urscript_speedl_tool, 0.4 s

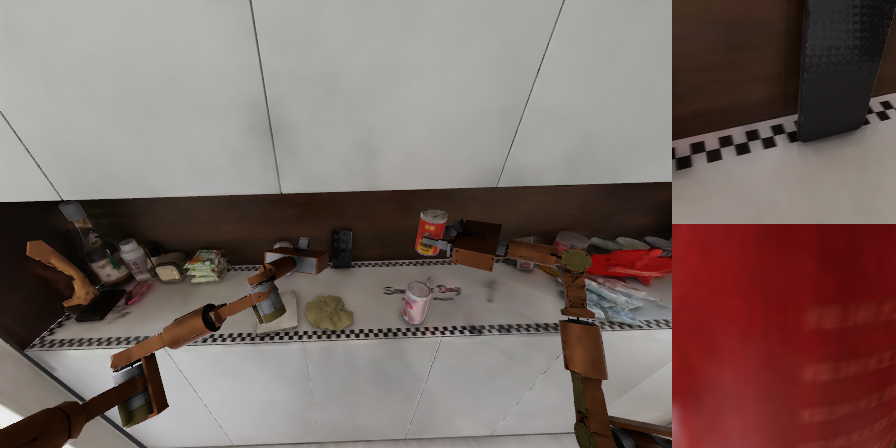R 259 360 528, -80 14 58, 59 0 81, 64. L -85 457 584, 29 44 85, 95 -7 -29, 84. Base. Camera 618, -1 52 86, 100 2 0

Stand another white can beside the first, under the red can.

speedl(in_tool([0.000, 0.000, 0.000, 0.00, 0.00, 0.00]), a=5) # right
rq_move(77) # right
speedl(in_tool([-0.093, -0.321, 0.002, 0.51, -0.18, -0.07]), a=5) # left
rq_move(0) # left
set_base([0.000, 0.000, 0.000])
